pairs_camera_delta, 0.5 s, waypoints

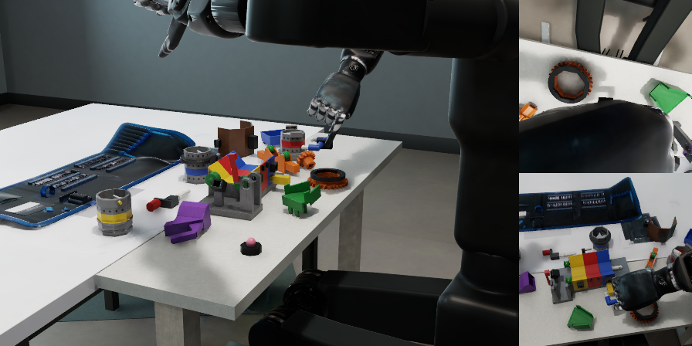R 139 -60 1366, -9 95 29, -23 26 -94, 17, tips -33 90 167, -36 132 177, -33 94 115, -52 95 113, -70 99 108. L -166 -234 1138, -37 54 75, -12 -83 54, 86, tips 2 72 167, 4 172 177, 14 99 111, 32 102 111, 50 107 111. Camera 466, 0 -95 -30

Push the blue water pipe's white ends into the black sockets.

R: position x=-44 y=+49 z=-34 rotation rx=+3.8 ry=+4.9 rz=-0.4 grip=-17 | L: position x=+0 y=+0 z=+0 rotation rx=+0.1 ry=+0.0 rz=+0.0 grip=+1 thumb thumb_x=+0 thumb_y=+0 thumb_z=+0
